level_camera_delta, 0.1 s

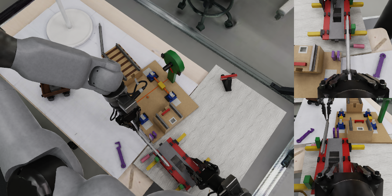R 147 963 142, -51 64 57, 75 0 67, 30. L -35 950 254, 28 91 -30, -74 1 -67, 6. Camera 1016, 0 93 37, 100 0 0

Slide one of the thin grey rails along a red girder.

R500500500500500500490 L504500493500500500494
